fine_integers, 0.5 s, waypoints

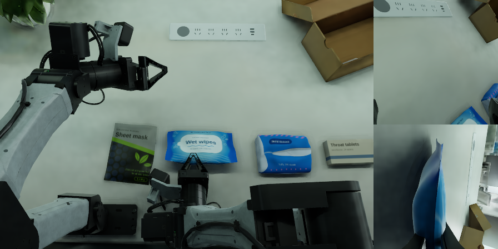R 139 -4 44, 89 0 -45, 45 -2 89, 12. L 328 100 158, 44 -69 -57, -39 -72 57, 98. Camera 2 2 717, 32 1 -95, 0 -100 -1
13948,-411,4448,15633,15343,9545,1173,32787,10028,15833,22668,-2674,7587,9806

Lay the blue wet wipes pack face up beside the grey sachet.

13925,-728,4435,15359,15385,9333,0,32574,10262,15889,22818,-2649,7518,9820
